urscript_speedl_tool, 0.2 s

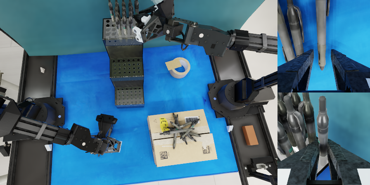R -5 415 397, -70 34 63, 67 2 74, 7. L -151 761 -24, 0 100 0, 98 0 -18, 22. Camera 779, 0 96 29, 100 0 0

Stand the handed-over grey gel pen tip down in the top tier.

speedl(in_tool([0.006, 0.002, 0.000, 0.01, 0.00, 0.02]), a=5) # right
rq_move(255) # right
speedl(in_tool([-0.001, -0.006, 0.004, 0.00, 0.00, -0.01]), a=5) # left
rq_move(150) # left
